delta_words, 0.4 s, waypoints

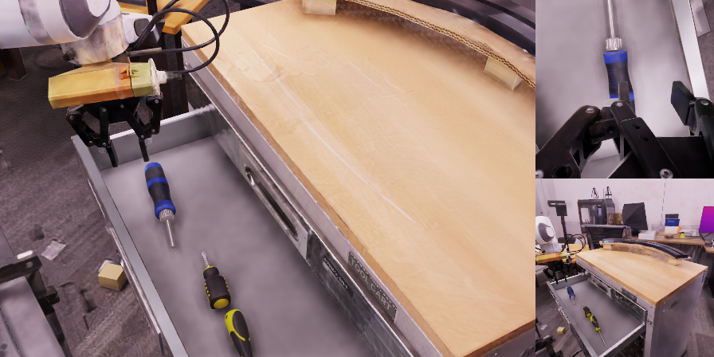R -208 627 724, 14 98 -15, -98 11 -17, 44. Camera 539, 0 68 73, 100 0 0

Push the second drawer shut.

R left 50 down 5 near 51 tipnear 5 cw 5 tipright 4 close 44
